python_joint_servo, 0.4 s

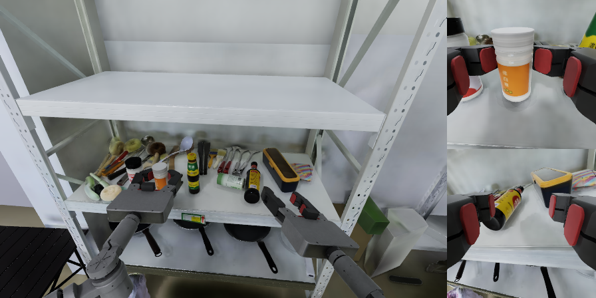R joints 94 -107 68 98 -28 -30 -149, 741 -218 72, 96 21 -20, 15 -94 -31, 106. L joints -101 -85 141 -91 61 50 -76, 853 245 87, 98 -5 -17, -6 -100 -5, 28. Torso joints 434. Base. Camera 130 0 623, 87 0 -50, 0 -100 1
right.servo_j([1.643, -1.864, 1.186, 1.711, -0.481, -0.518, -2.604])
right.gripper.move(0.106)
left.servo_j([-1.770, -1.486, 2.454, -1.590, 1.073, 0.870, -1.320])
left.gripper.move(0.028)
torso.move(0.434)
base.move(0.000, 0.000, 0.000)

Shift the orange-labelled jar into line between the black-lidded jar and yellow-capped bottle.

left.servo_j([-1.782, -1.485, 2.461, -1.620, 1.041, 0.893, -1.286])
left.gripper.move(0.019)
